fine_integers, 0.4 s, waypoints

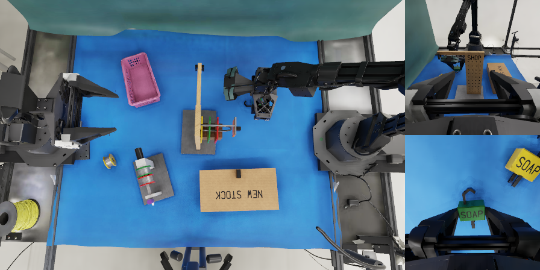R 119 -191 33, 1 -1 -100, 100 -5 1, 44. L 4 179 291, 2 -100 -6, -100 -2 1, 65. Camera -132 -15 771, 19 0 -98, 2 -100 1
11892,-19078,3299,22703,21579,13,4385,378,17851,29129,12767,-12374,11899,6500

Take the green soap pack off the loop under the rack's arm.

11968,-19265,2008,22671,21586,-57,3276,377,17840,29107,12764,-12389,11905,6500
